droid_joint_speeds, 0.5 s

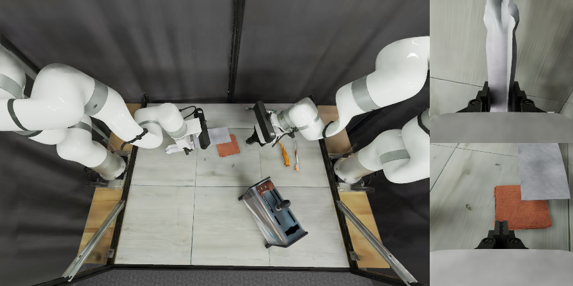R joints -1 5 -15 34 113 25 -136, 112 -91 87, -16 67 -72, 97 22 -1, 0. L joints 17 -5 -4 23 -5 20 5, 94 190 64, 4 -12 -99, 97 23 1, 27. Camera -276 66 880, 43 0 -90, 1 -100 0

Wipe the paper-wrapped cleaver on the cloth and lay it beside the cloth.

[0.00, 0.02, 0.00, 0.01, 0.02, 0.02, -0.03, 1.00, 0.00, 0.03, 0.00, 0.01, 0.00, -0.03, 0.00, 1.00]
